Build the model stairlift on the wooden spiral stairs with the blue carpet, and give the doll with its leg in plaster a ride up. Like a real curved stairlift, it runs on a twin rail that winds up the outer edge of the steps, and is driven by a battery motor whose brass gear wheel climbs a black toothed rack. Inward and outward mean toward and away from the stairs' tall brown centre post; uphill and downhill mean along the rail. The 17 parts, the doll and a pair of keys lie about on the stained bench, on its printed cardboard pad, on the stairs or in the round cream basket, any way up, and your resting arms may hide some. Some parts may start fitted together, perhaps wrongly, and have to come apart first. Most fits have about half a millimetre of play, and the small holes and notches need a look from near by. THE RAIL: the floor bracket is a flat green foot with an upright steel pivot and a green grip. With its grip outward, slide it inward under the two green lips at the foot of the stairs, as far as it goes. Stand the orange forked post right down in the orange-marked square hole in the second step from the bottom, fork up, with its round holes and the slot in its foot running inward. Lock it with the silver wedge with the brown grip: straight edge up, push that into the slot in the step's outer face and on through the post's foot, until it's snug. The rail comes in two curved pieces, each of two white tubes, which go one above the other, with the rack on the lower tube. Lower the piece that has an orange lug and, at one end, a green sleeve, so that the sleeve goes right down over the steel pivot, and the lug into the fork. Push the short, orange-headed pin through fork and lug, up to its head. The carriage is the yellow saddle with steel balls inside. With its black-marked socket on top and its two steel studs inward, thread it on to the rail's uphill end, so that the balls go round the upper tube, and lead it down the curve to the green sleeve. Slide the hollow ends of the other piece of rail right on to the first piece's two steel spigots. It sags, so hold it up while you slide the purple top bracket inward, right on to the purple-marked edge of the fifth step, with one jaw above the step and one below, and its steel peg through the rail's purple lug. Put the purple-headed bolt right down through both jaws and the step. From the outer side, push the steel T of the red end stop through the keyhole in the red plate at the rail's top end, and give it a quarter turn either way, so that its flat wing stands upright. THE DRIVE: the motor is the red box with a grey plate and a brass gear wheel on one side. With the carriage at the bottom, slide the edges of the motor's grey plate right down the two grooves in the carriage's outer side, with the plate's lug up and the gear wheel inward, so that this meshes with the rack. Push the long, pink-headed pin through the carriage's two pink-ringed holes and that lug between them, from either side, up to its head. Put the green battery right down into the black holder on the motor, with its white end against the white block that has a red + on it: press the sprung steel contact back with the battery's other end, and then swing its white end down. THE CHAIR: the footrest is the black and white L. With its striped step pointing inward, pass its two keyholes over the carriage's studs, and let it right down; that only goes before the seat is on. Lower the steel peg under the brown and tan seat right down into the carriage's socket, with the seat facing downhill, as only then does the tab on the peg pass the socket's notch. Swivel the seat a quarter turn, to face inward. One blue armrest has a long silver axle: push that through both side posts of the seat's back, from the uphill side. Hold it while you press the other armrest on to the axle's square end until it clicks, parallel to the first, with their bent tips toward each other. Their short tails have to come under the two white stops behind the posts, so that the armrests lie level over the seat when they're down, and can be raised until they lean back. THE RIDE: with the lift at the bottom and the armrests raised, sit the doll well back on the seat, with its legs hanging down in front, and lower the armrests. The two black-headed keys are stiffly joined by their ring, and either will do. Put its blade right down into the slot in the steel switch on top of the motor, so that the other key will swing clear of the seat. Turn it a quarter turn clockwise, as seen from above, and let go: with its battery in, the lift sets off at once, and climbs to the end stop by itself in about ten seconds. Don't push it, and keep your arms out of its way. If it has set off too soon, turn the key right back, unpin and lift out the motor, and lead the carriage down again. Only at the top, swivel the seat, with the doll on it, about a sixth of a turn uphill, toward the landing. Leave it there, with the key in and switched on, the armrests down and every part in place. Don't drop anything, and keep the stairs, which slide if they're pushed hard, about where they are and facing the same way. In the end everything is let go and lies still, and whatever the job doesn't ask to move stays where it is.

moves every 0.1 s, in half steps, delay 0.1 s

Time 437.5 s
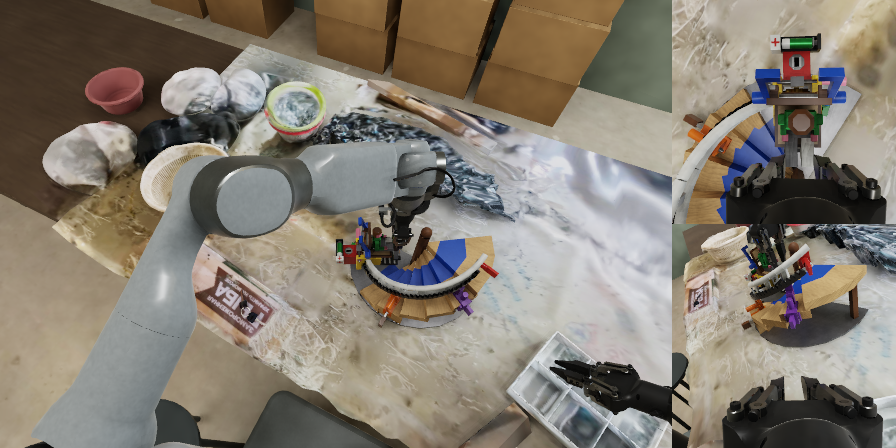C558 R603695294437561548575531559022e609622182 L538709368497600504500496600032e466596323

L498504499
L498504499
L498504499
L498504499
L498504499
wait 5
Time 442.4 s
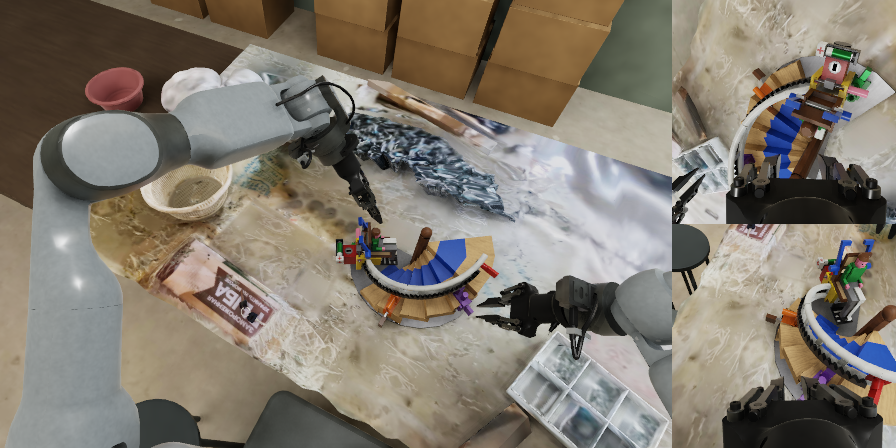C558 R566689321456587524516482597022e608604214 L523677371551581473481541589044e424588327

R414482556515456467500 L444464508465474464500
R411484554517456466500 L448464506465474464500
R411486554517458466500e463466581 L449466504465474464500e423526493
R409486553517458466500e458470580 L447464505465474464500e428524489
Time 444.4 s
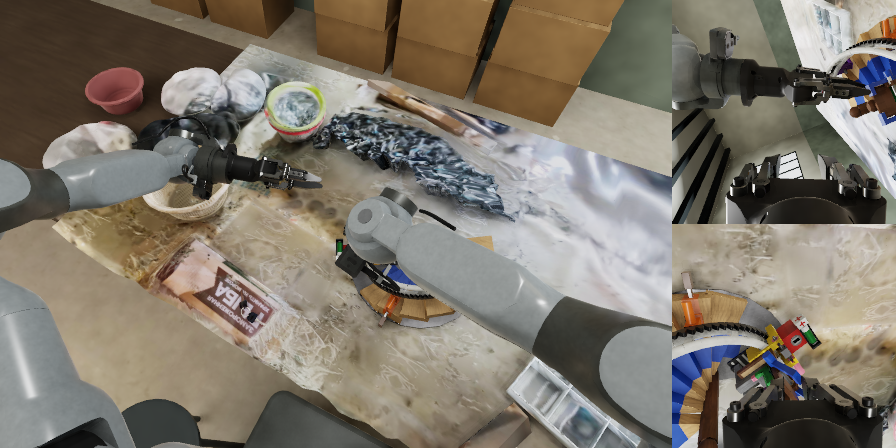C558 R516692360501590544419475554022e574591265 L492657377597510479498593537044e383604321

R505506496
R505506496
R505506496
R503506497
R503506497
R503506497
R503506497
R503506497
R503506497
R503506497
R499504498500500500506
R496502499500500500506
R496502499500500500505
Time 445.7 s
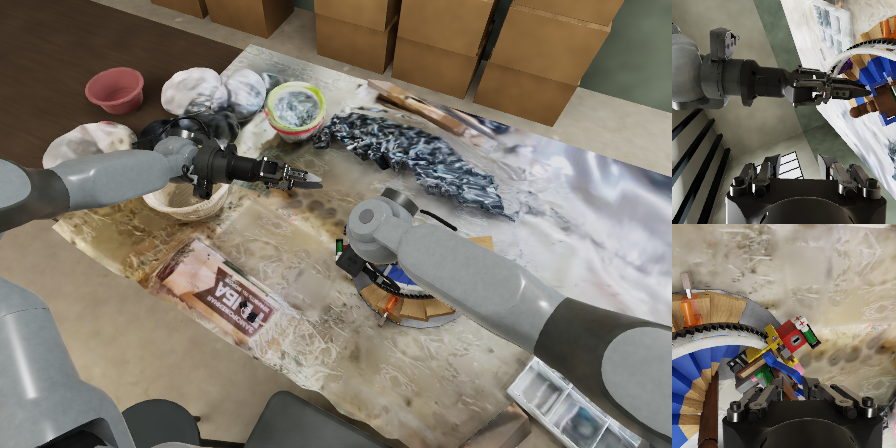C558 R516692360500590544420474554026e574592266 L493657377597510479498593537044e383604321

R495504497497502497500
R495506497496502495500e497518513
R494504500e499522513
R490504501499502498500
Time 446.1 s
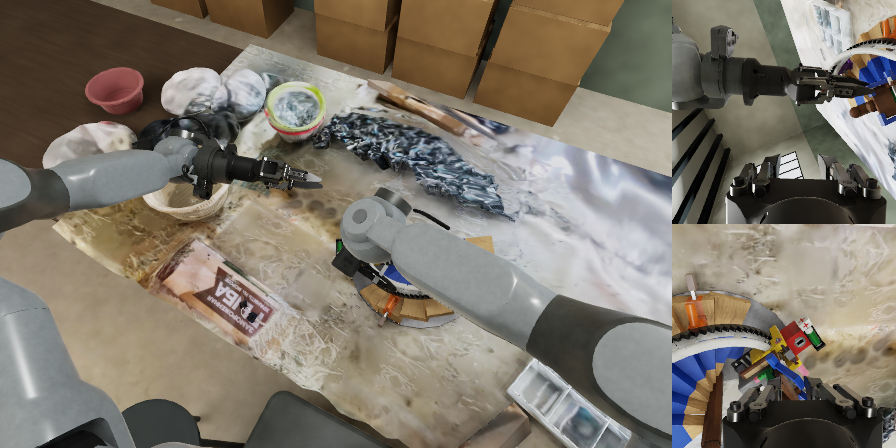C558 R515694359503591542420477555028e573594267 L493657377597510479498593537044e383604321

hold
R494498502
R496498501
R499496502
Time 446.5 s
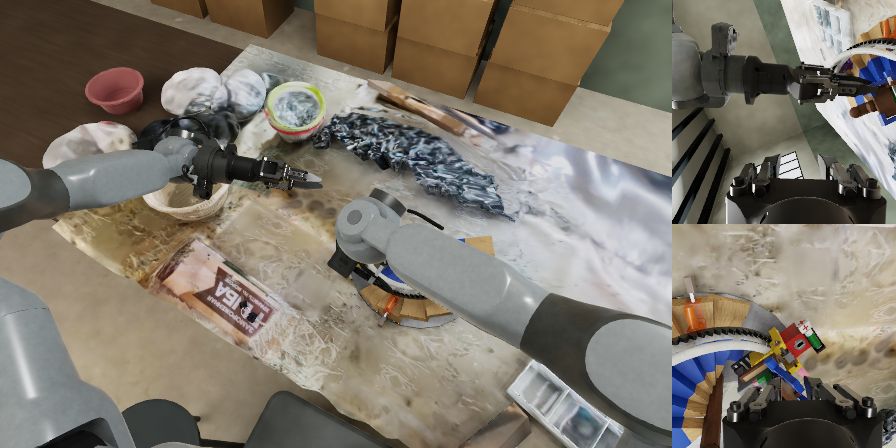C558 R515694359505591542420479556028e573595268 L493657377597510479498593537044e383604321

R499496502
R498496501
R498496501
R496496501
R498496501
R498496501
R498496501
R498496501
R498496501
R502494501500502508500
R506490500502504516500
R521492500503504524500
R531496498500502531500
R543502498500502535500
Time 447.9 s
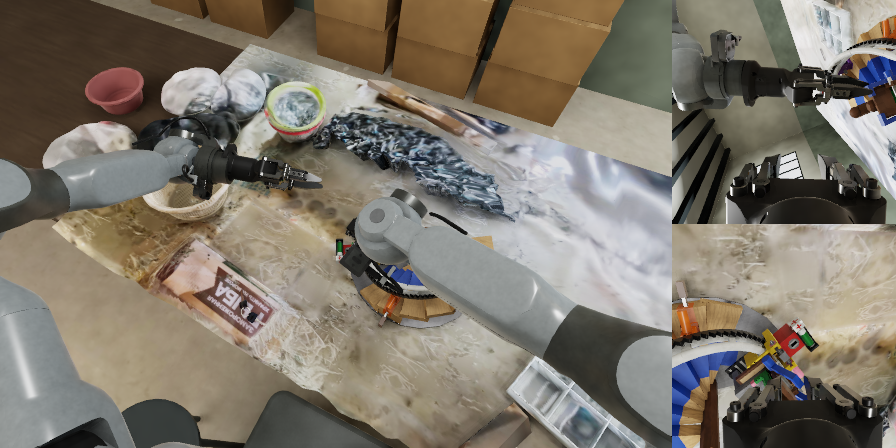C558 R516693359493590543424468556028e580598263 L493657377597510479498593537044e383604321

R549508498501504539500
R551520498501504541500e574568438
R553528497501504539500e565572442
R549540497499506540500
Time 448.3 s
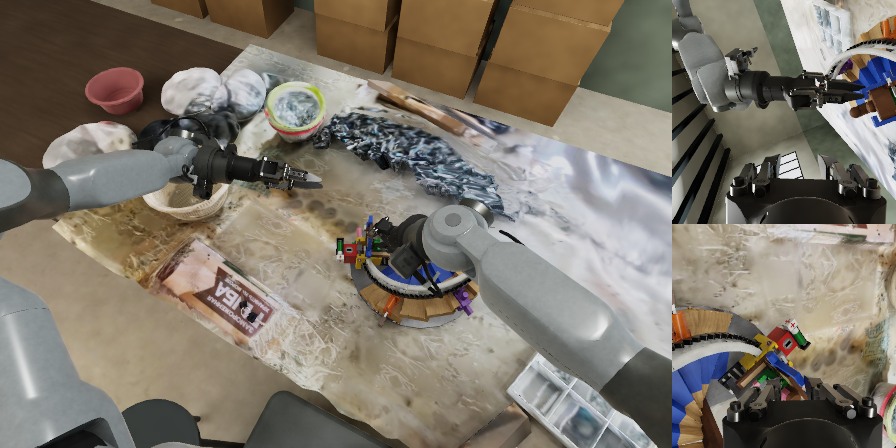C558 R523693360465582544437444554029e594609251 L493657377597510479498593537044e383604321

R546550495498506538495
R531542498500504537495
R523542500500502535500
R515534500499502525500
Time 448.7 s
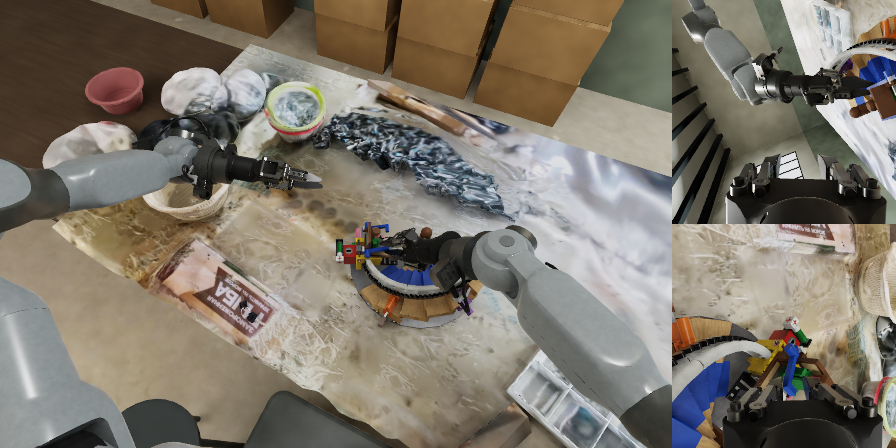C558 R528701359444570545454429554024e601620244 L493657377597510479498593537044e383604321

R513526501499504517500
R502510501500502508500
R504506501
hold
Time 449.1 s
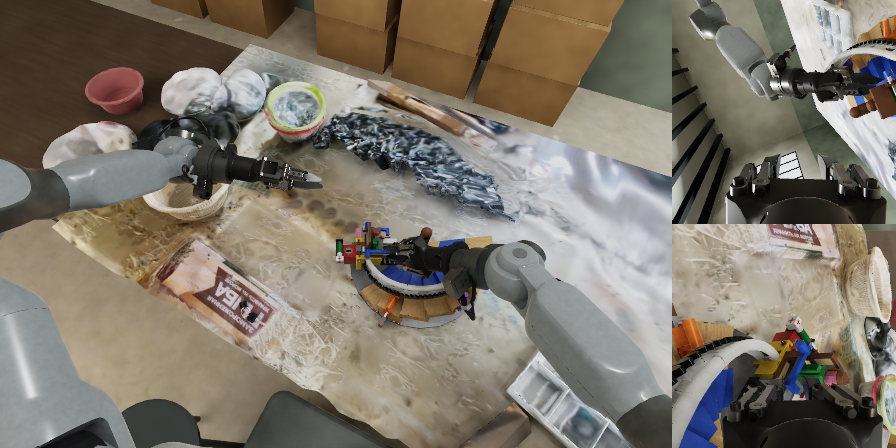C558 R530705359440567545460427555024e602625243 L493657377597510479498593537044e383604321

hold
R511486495500500500525
R523474485500500500525
R528462480501500502518
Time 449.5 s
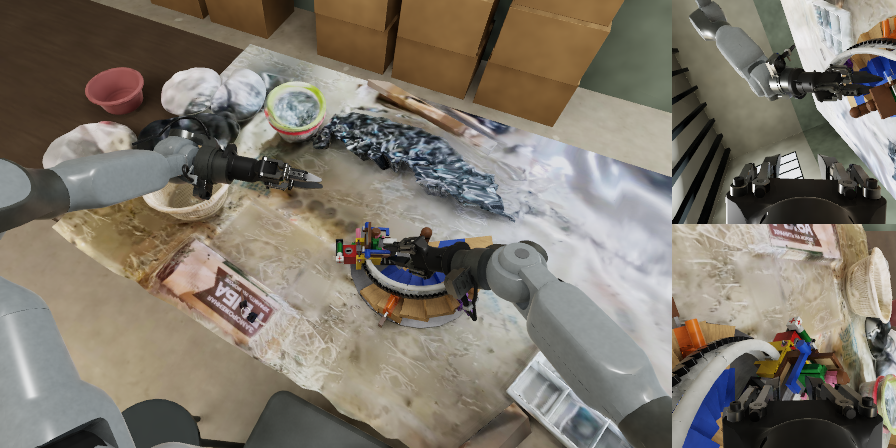C558 R531704358440567545460427556037e603625242 L493657377597510479498593537044e383604321

R526460476499502502505
R500466479496504507500
R474472482495504512500
R438484478489506520500
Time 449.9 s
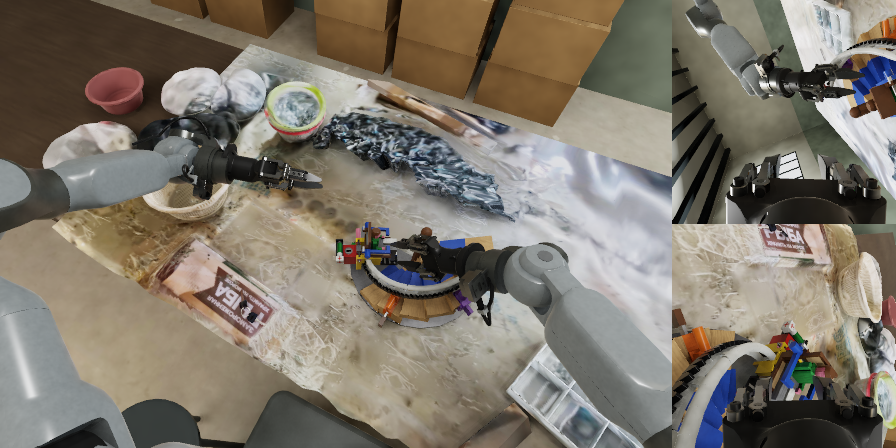C558 R533697353438565544464427558049e605622237 L493657377597510479498593537044e383604321

R414488475485510527500
R397508467482510532500
R394522462483510534500
R396540457481512535500
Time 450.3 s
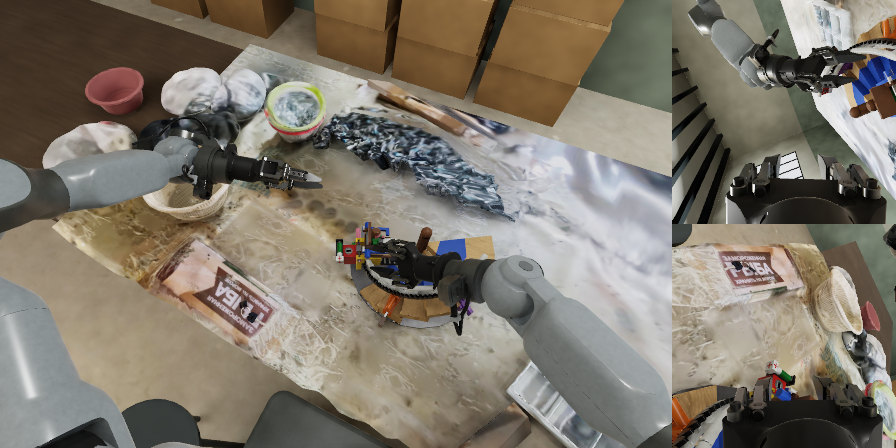C558 R517695349430556544484428567049e605625237 L493657377597510479498593537044e383604321

R400546456479512535500
R401554453479512535500
R404558454478514533500
R403562451476514534500
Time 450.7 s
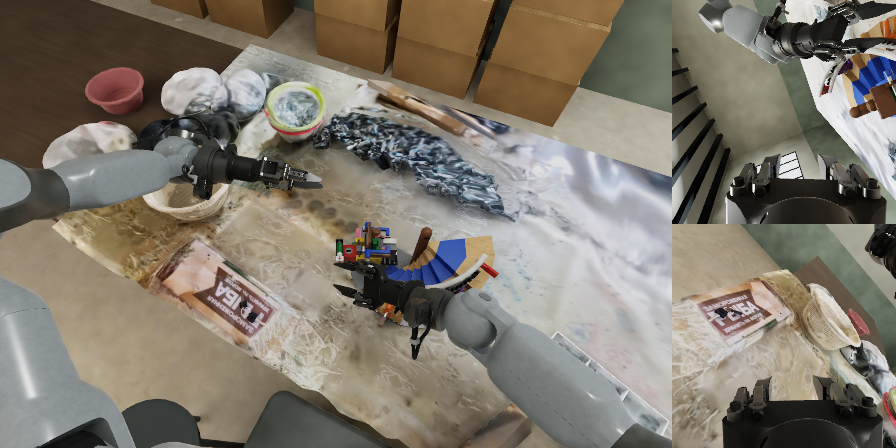C558 R498703342422544545509436577049e604636239 L493657377597510479498593537044e383604321

R402564449476514532500
R404566448475516530500
R404564446475516530500e472588504
R403564444473516530500e468592503
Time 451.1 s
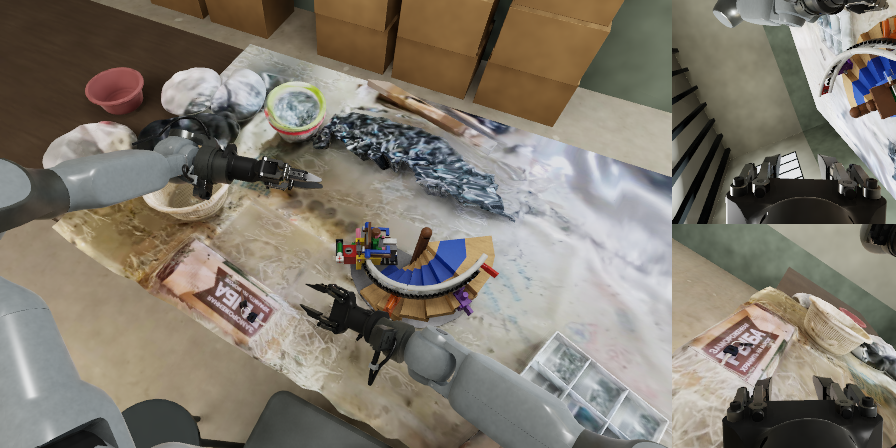C558 R480714334420533549531453582049e600649241 L493657377597510479498593537044e383604321

R404560448473518530500
R416552453478514525500
R425544457481512520500
R448530471487510512500
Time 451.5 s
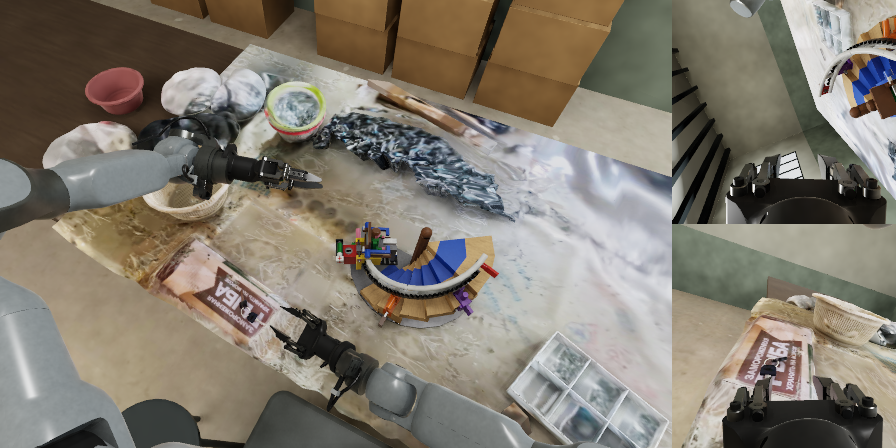C558 R464725326421527555548473583049e594665241 L493657377597510479498593537044e383604321

R462520477490504509500
R480508489495502505500
R493504498
hold
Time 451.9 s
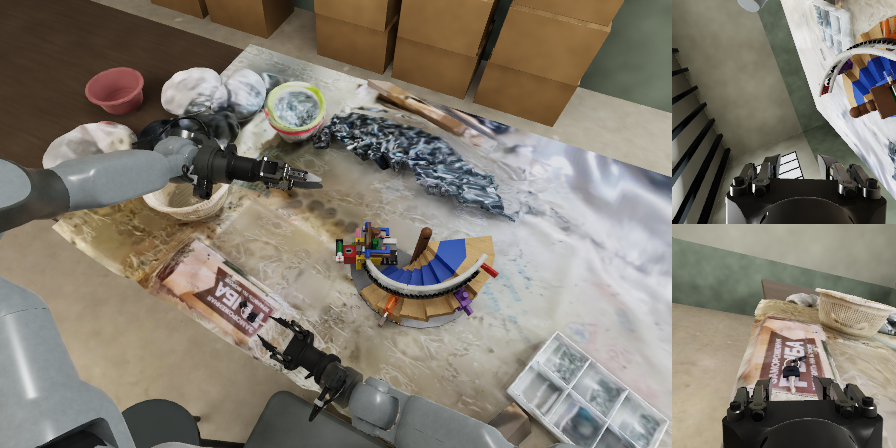C558 R458728322421526556553481583049e590671241 L493657377597510479498593537044e383604321

hold
hold
R488506510501498498500
R476512519501496498500
R466514526
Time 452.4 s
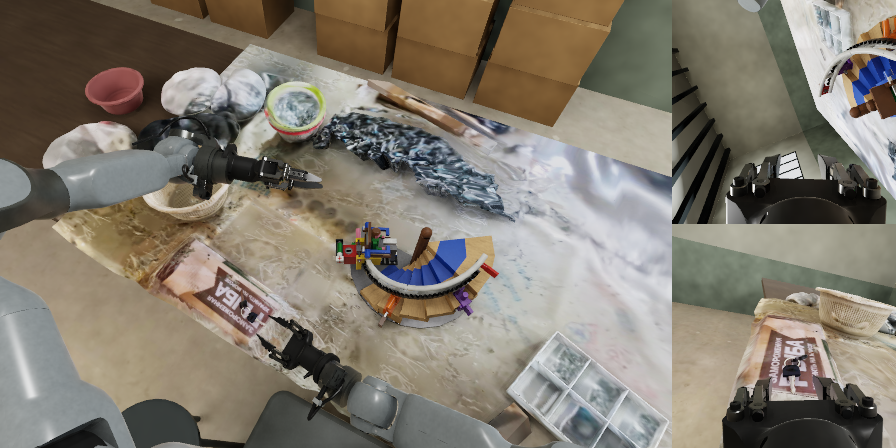C558 R457729323421526556552480583049e589671242 L493657377597510479498593537044e383604321

R462512527499498498500
R466510520
R471506516
R484504509
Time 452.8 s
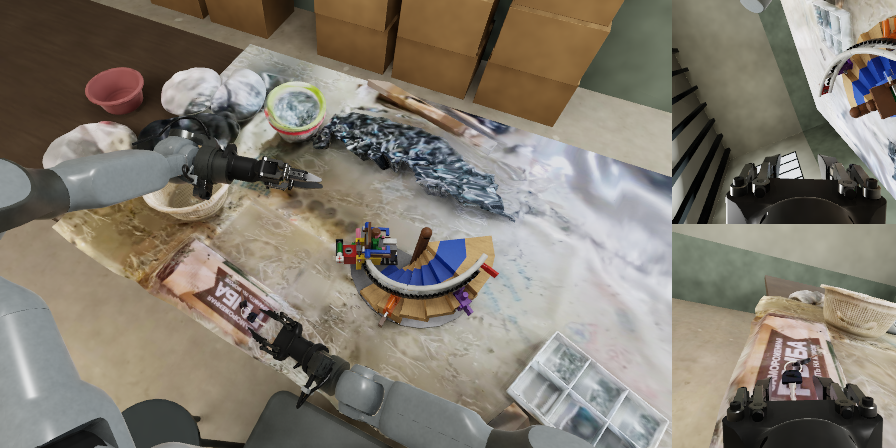C558 R450731329421527555551479584049e584674248 L493657377597510479498593537044e383604321

R492504502
R499504498
R502504499
R502504499
R502504499
R502504499
R502504499
R502504499
R502504499
R500504500
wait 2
R502504499500500500460
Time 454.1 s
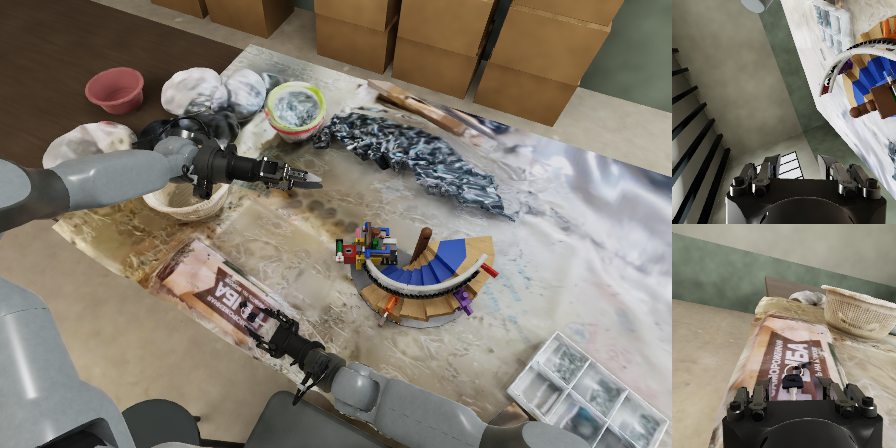C558 R449731329421527554551480584049e582674249 L493657377597510479498593537044e383604321

R502504499500500500460
R502502499500500500462
R499498498500500500478
R499498498502500499478
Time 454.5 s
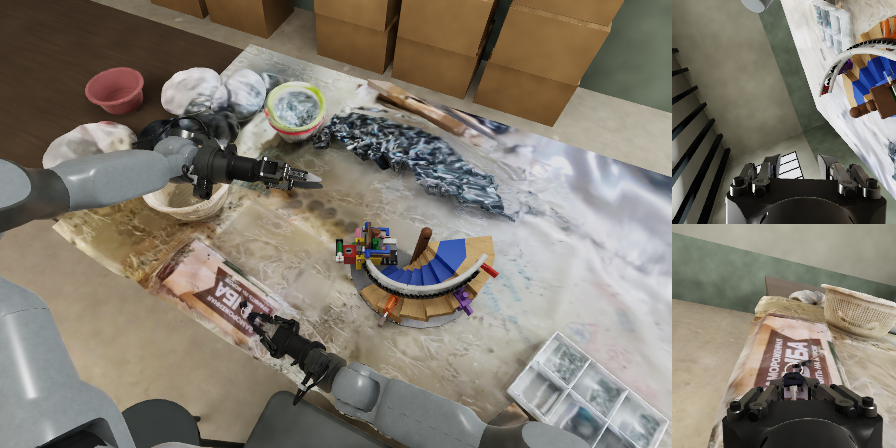C558 R450732329421527554551480584023e582674249 L493657377597510479498593537044e383604321

R499498498502500499478
hold
hold
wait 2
R498478499 L509498489500504500479
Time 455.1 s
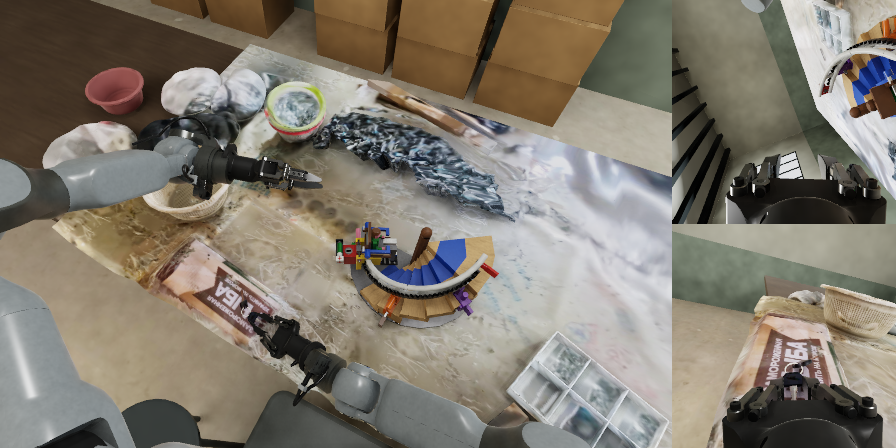C558 R450732329421527555551479584023e583674249 L493657377597510479498593537044e384604321

R498458499 L520496476500508500479
R503434503501498502490 L540490449500514500485
R508422508 L551486431500518500500
R534416509502494508490 L563482420500522500500
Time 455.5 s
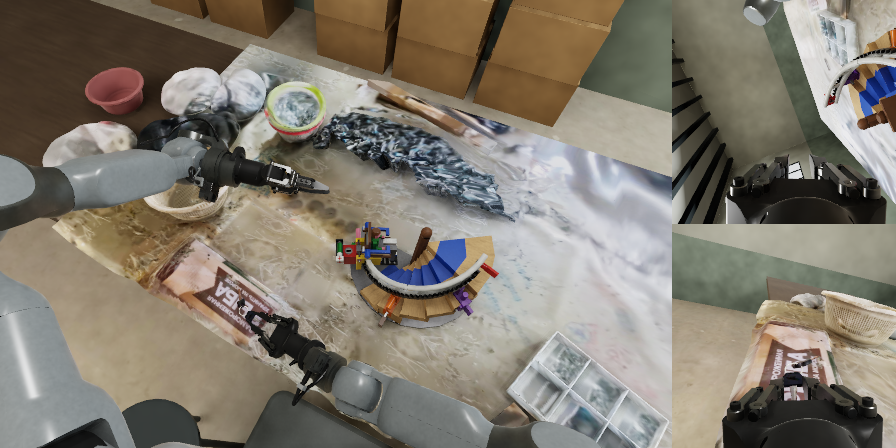C558 R450725328420528554550480584023e585671248 L498656371596510473501593536025e386603322

R552416508500490515490 L566482417500524500500
R586414517501490516490 L560484425500522500500
R596402516501490518490 L549486436500518500500
R605398520503492518490 L531492456500512500500
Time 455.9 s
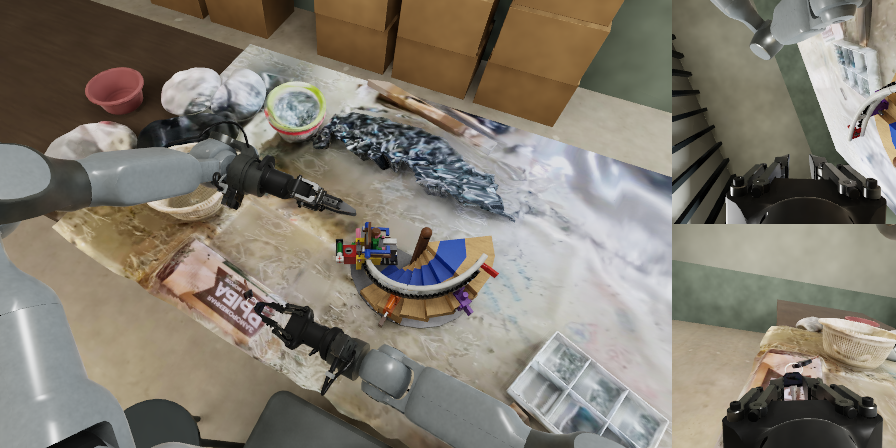C558 R462706328412518545543487589023e595661242 L511652354590510458507593536024e392599324

R605396518503492518490 L520494469500508500500
R607398518502492516490 L509498487
R607398518502492516490 L503500495
R607398518505494517490
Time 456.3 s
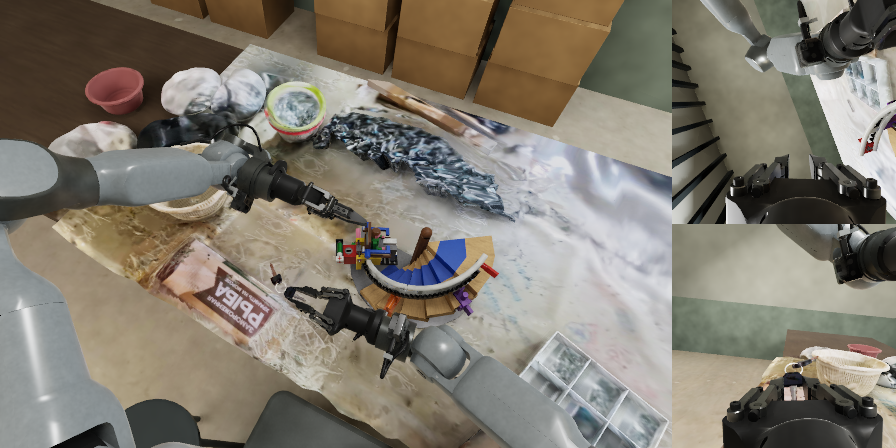C558 R481687329407506537537493593023e603652233 L514651350589510455508593535024e394599325

R607400518505496517490
R609404517503496518490
R611404516503496518490
R616414519502498516490
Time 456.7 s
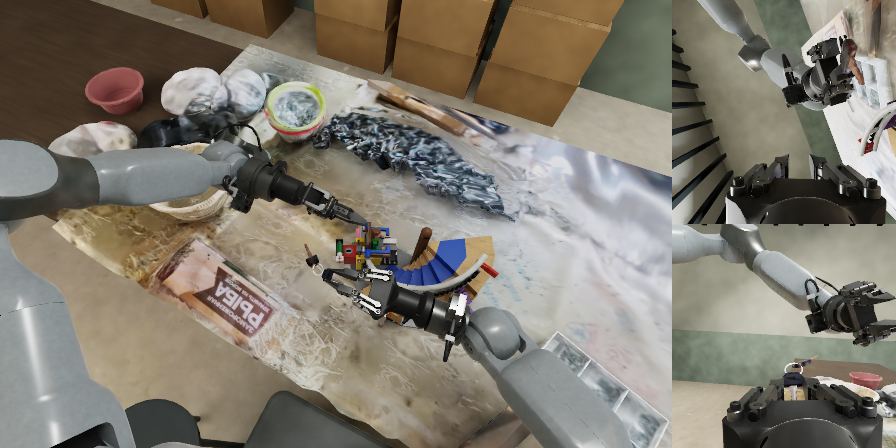C558 R499670330406494532533497594023e606647227 L514651350589510455508593536024e394599325

R621424522501500516490
R615450524497502513490
R604474523494502508490
R574488519495502505490
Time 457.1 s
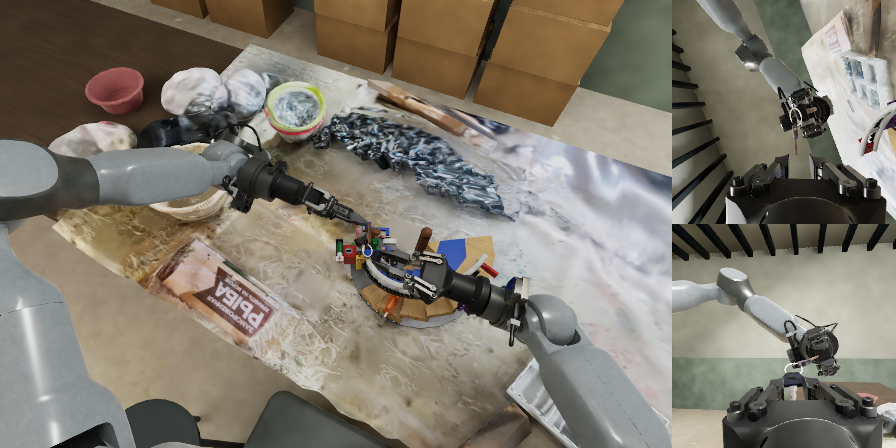C558 R523659333406485531531504595023e608645223 L514651350589510455508593536024e394599325

R551492517497504503490
R521494507
R507494502
R502492501
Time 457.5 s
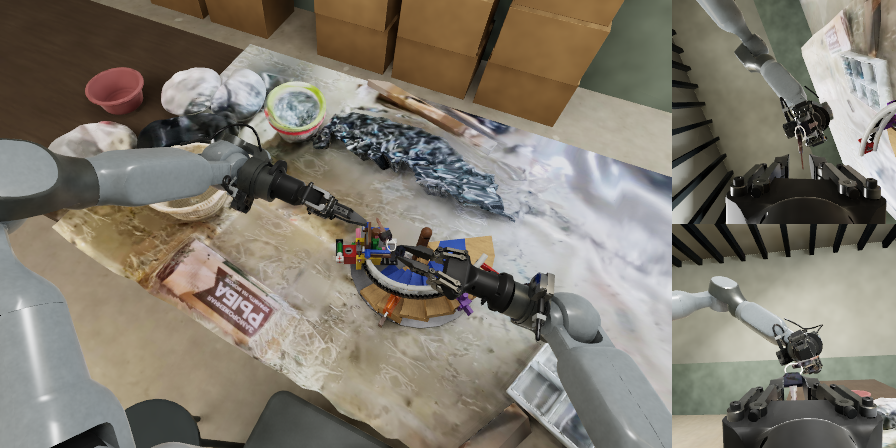C558 R529658335407484533532506594023e608645223 L514651350589510455508593536024e394599325

R501492502
R501492502
R501492502
R501492502
R501494502
hold
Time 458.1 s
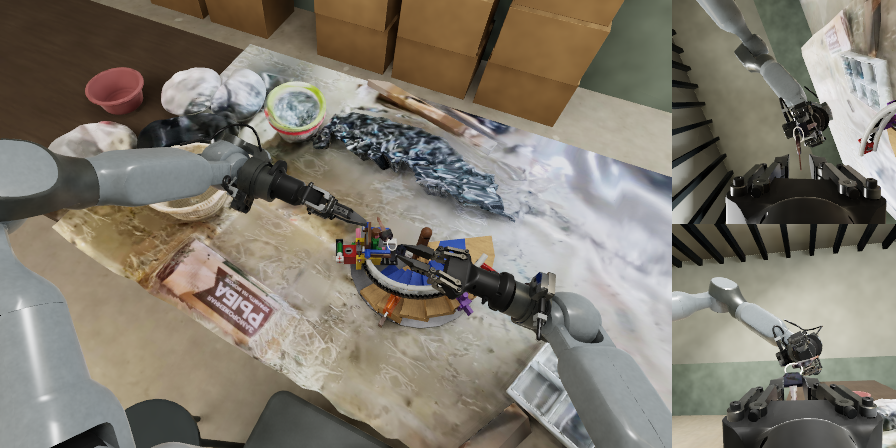C558 R530658335407484533532505594023e608645223 L514651350589510455508593536024e394599325

hold
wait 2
L514500492
L529500484498498499500
L539500476
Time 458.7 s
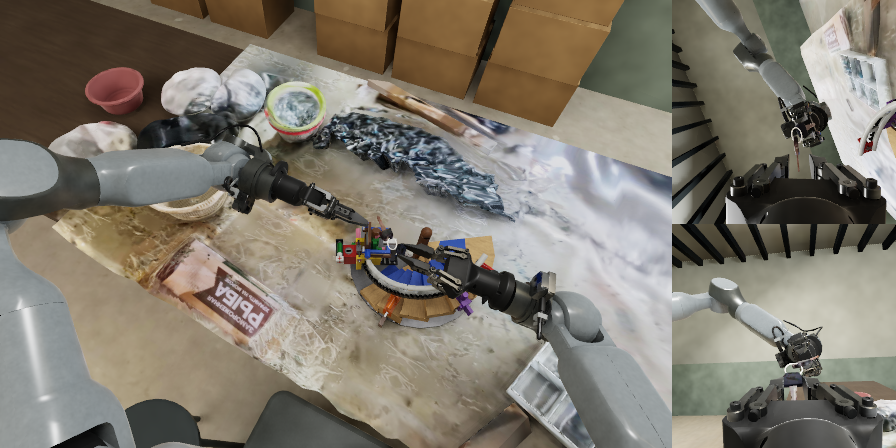C558 R530657335407484533532505594023e608645223 L517651349589509456508593535024e395598325

L540502474
L536500479
L529500484
L514500492
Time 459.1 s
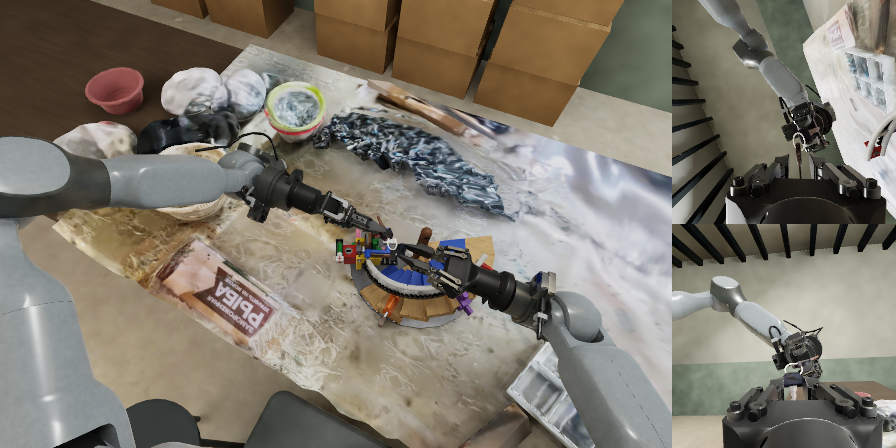C558 R530657335407484533532505594023e608645223 L523652345589509456508593535024e398598326

L505500496
hold
hold
L502498501500500500476
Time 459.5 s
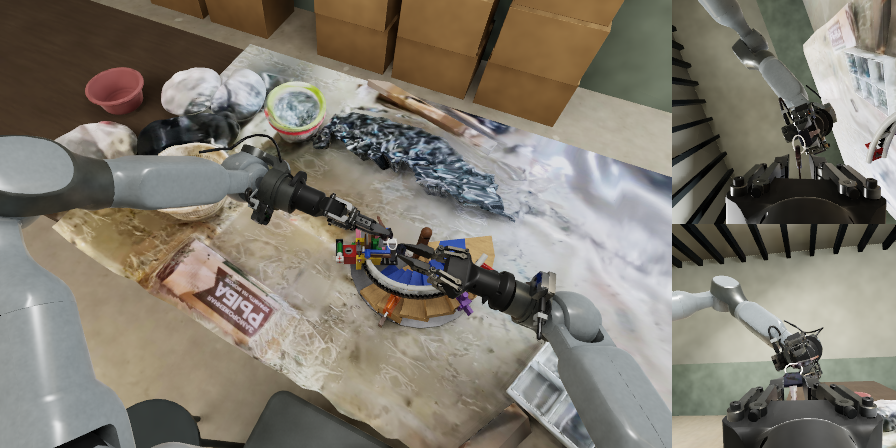C558 R530657335407484533532505594023e608645223 L524652345589509455508593535024e399598326

L502498501500500500476
L501498502500500500486
L501498502500500500495
L501498502500500500495
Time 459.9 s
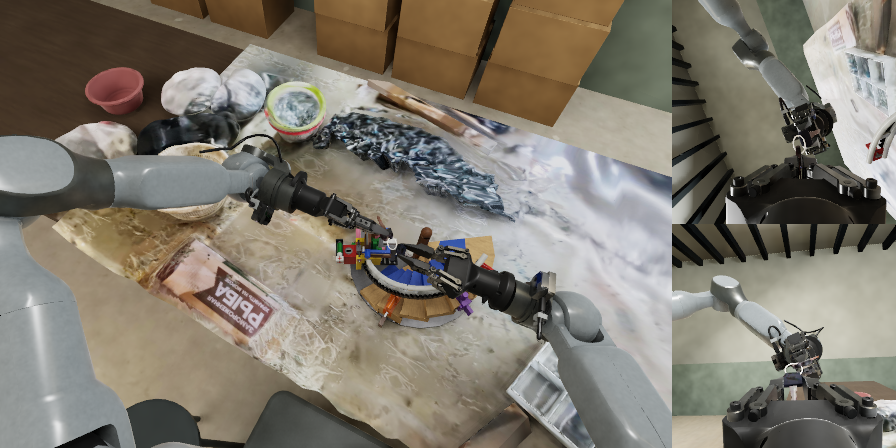C558 R530657335407484533532505594023e608645223 L524652345589509455508593535006e399598326

L501498502500500500495
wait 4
R500502500500500500515
R500502500500500500515
R499502498500500500513
hold
hold
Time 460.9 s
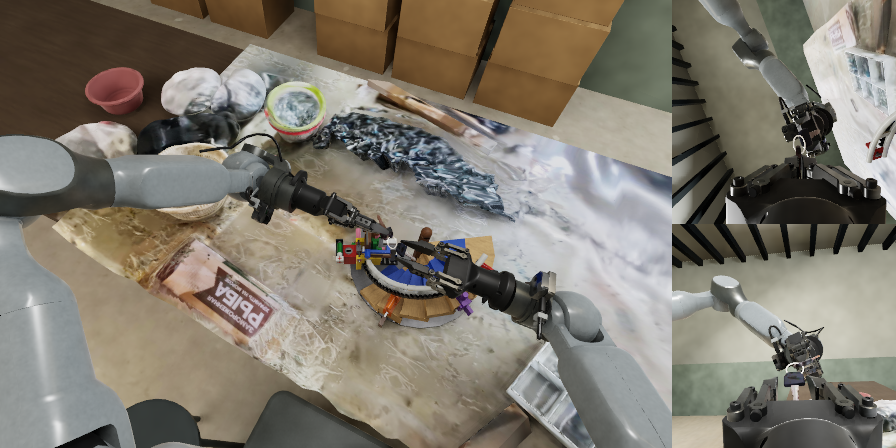C558 R530657335407484533532505595036e608645223 L524652345589509455508593535006e399598326

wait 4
R519504495
R538506487
R564514482499502498500
R576520474498504494500
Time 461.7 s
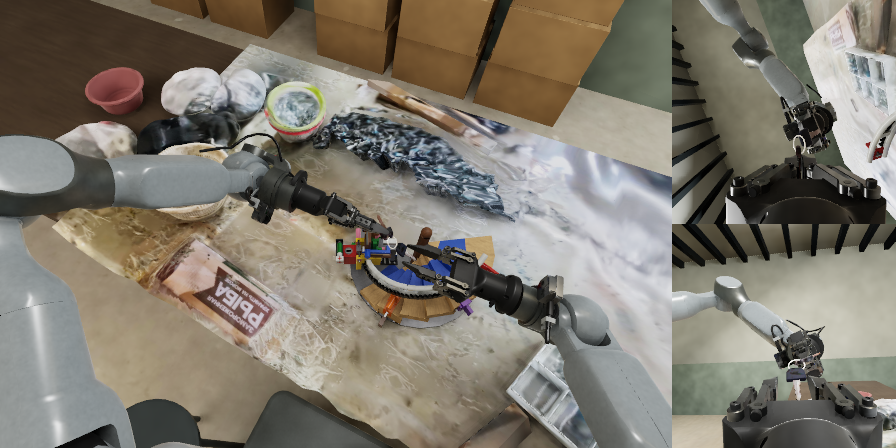C558 R534658332407484532531505595036e608645221 L524652345589509455508593535006e399598326

R586534467494508485500
R590544460487510477500
R597548454486512473500 L485498504
R598548449486512471500 L470496511e490492493
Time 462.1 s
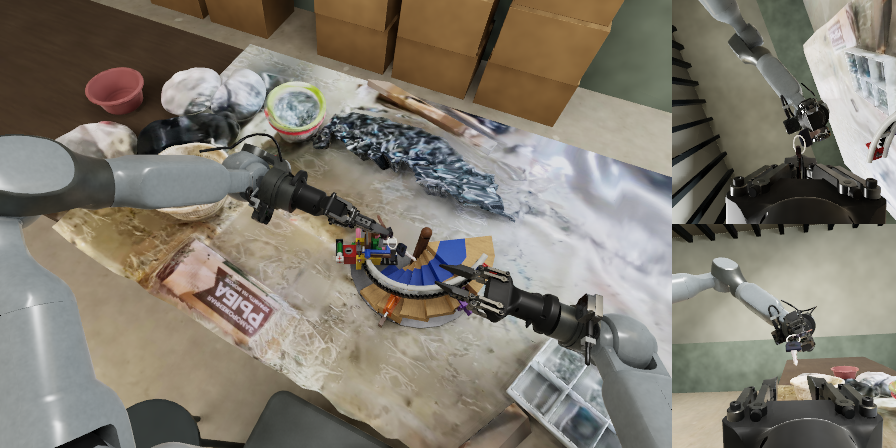C558 R550666325407497537536507593036e610641211 L524652345589509455508593535006e399598326

R597550448486512471500 L470502519496492501495e483490490
R597548448486514471500 L479510521495486504495
R595548446486514471500 L488522522488474508495
R595546446486514471500 L493528527482462511495
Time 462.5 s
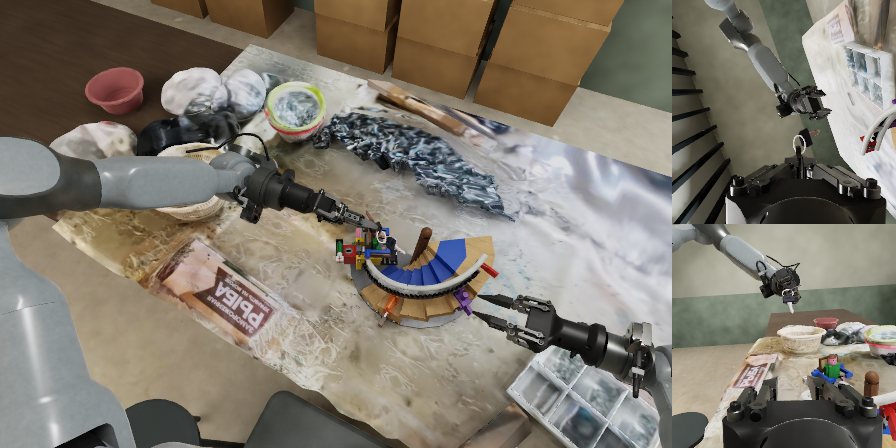C558 R570678313413524544546508588036e611635197 L519653350593509465503595531006e393596323

R595546448486514473500 L491534526479454514495
R595546448486514473500 L490536524478450517495
R595548446484514471500 L489536520476450517495
R595546446486514471500 L488534516476450519495
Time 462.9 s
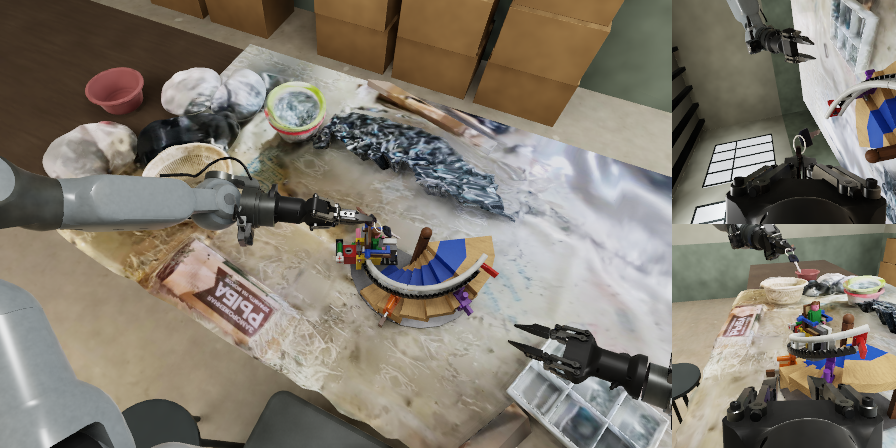C558 R588688303425546547556507583036e610632187 L516660358598518499483598514006e384594317

R583538454489512476500 L483530515477448521495e462490467
R570532460488510480500 L480528512477450521495e472490475
R549524474492508486500 L479524508477450521495
R532514483495504491500 L479522508478452525495
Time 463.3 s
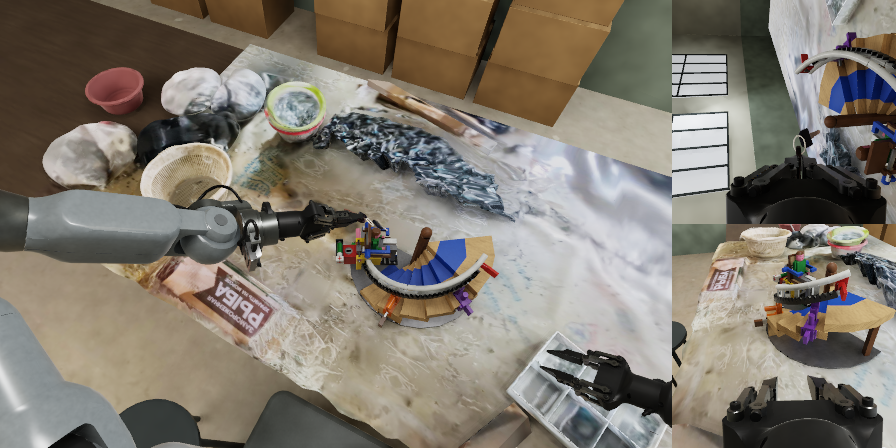C558 R601694296435559548561504579036e609631181 L511667364590533529468594491005e379592313

R514506492 L478522502479454527495
R506500498 L477522507480454526495
L480530504479456527495
L480538504479456529495
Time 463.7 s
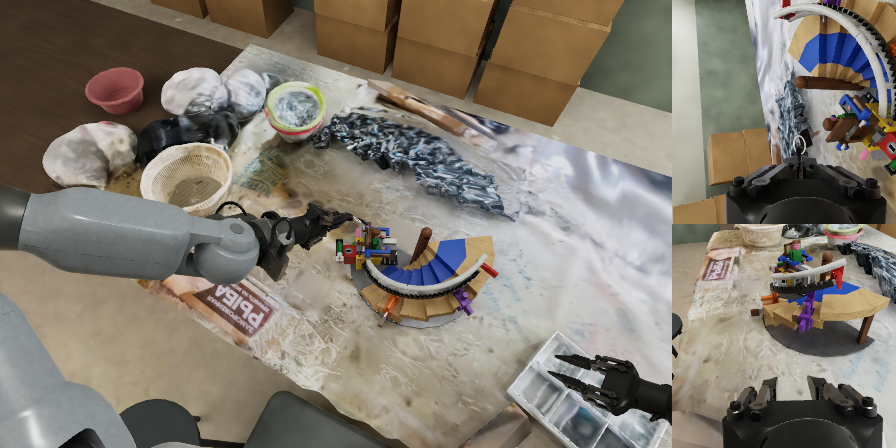C558 R603695294437561547562504578036e609630180 L504673367562558553459582459005e390582313

L487548506479456529495
L496556507479456527495e674408499
L501556510480460526495e692410479
L497554518484462525495
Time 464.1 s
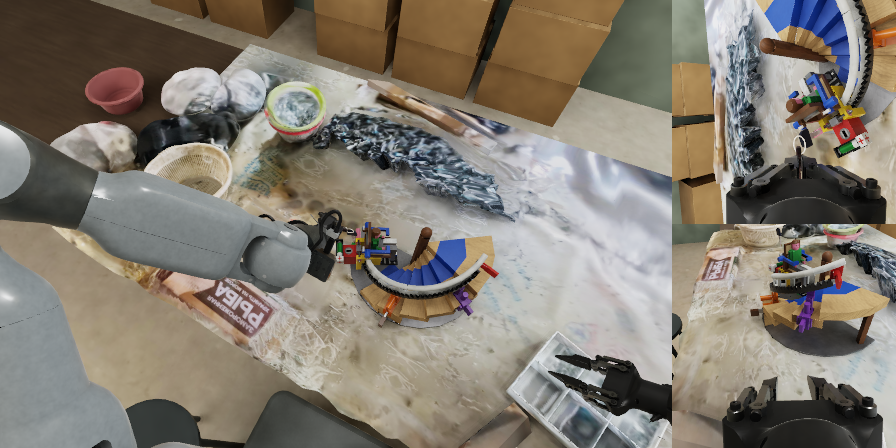C558 R603695294437562547562504578036e609630180 L501685365531577556461564433005e416572315

L501548516490470517495
L503548512493480512495e601498490
L500542508495490505495e571500492
L500536506
